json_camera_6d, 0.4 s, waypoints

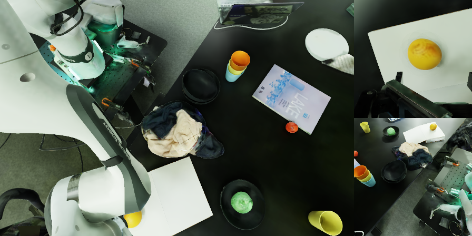R -158 314 595, 0 30 95, -15 -94 30, 89. Camera 835, 0 -30 -95
{"arm": {"position": [-0.158, 0.314, 0.595], "rotation": [-0.989, 0.138, -0.048, -0.146, -0.943, 0.300], "gripper": 0.089}}

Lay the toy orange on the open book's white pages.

{"arm": {"position": [-0.157, 0.317, 0.596], "rotation": [-0.989, 0.137, -0.049, -0.145, -0.942, 0.301], "gripper": 0.089}}
